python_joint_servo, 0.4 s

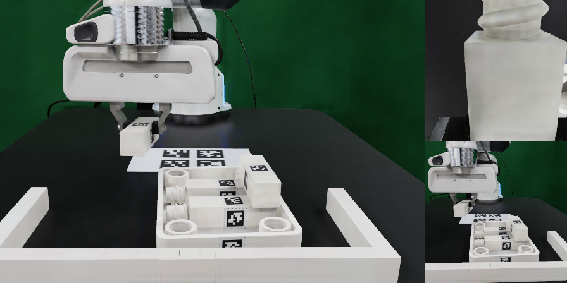R joints -6 15 -6 -148 8 165 37, 433 -95 93, 3 1 -100, 18 98 1, 30. Camera 1019 -65 239, -95 11 -28, 11 99 2
arm.servo_j([-0.102, 0.261, -0.096, -2.587, 0.131, 2.873, 0.638])
arm.gripper.move(0.030)

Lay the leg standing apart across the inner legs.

arm.servo_j([0.003, 0.345, -0.082, -2.404, 0.059, 2.748, 0.717])
arm.gripper.move(0.015)
